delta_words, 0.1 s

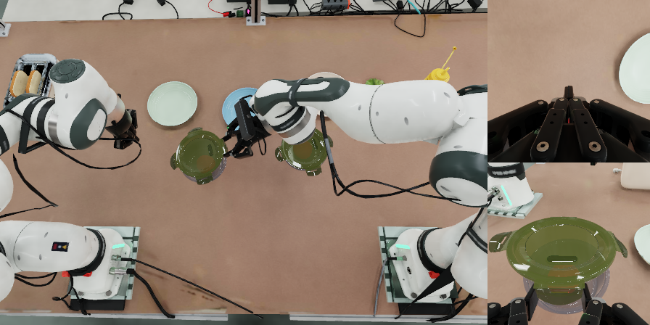R -89 905 353, -77 60 -21, -23 6 97, 54. L -365 832 358, 0 100 1, 19 -1 98, 0. Camera 1041, -3 95 32, 100 3 0

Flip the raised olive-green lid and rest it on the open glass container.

R left 7 down 13 away 1 tipaway 3 close 40 L right 1 up 1 away 1 tipaway 0 open 1
